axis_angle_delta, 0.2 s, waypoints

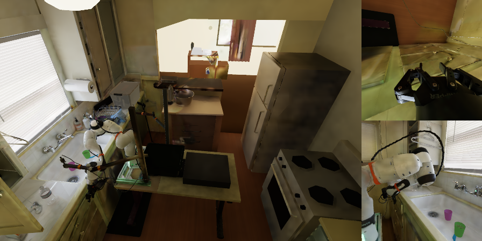R 222 463 -70, 10 40 -91, -6 92 40, 57. Camera -690 1269 1427, 10 -81 -57, -99 -13 0

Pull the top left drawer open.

position: -1.2 7.9 -4.0; rotation: 0.59 -0.70 -0.39 6.3; gripper: 5.6
